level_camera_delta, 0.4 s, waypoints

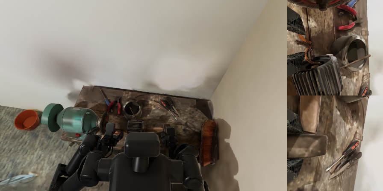R 160 1227 467, -1 68 73, 100 -6 6, 47. L -198 1173 448, 17 75 64, 97 0 -26, 39. Camera 1297, -1 84 54, 100 1 0

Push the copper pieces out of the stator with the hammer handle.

R482500499500499499456 L491535468492500501495
